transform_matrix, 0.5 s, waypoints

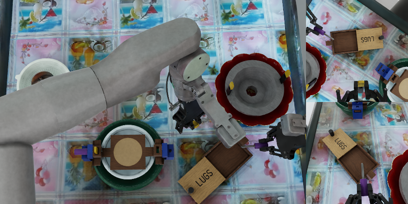R 328 -262 80, -4 71 -70, 100 3 -2, 13. L 369 -79 169, -24 -16 -96, -59 81 1, 13. Camera 130 21 1089, 30 -1 -95, -3 -100 0
right matrix: -0.004 0.999 -0.036 0.328 0.701 0.028 0.712 -0.262 0.713 -0.023 -0.701 0.080; gripper: 0.013
left matrix: -0.772 -0.590 -0.238 0.369 -0.567 0.808 -0.161 -0.079 0.288 0.011 -0.958 0.169; gripper: 0.013

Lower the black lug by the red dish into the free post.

right matrix: 0.005 1.000 0.004 0.320 0.691 -0.006 0.723 -0.123 0.723 -0.001 -0.691 0.105; gripper: 0.000
left matrix: -0.319 -0.909 -0.269 0.352 -0.692 0.417 -0.590 -0.036 0.648 -0.002 -0.761 0.203; gripper: 0.000
